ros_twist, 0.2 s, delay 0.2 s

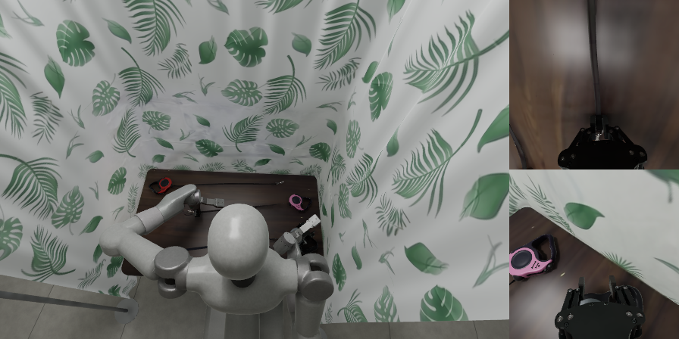R 283 -312 91, 48 -60 -64, -78 -63 0, 40. L 387 264 16, 11 2 -99, -99 -12 -11, 11. Camera -143 -15 1388, 51 -1 -86, 2 -100 2

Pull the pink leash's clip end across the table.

right_twist: {linear: {x: 0.000, y: 0.000, z: 0.000}, angular: {x: 0.00, y: 0.00, z: 0.00}}
right_gripper: {position: 0.040}
left_twist: {linear: {x: -0.002, y: -0.002, z: 0.000}, angular: {x: 0.00, y: 0.00, z: 0.00}}
left_gripper: {position: 0.028}
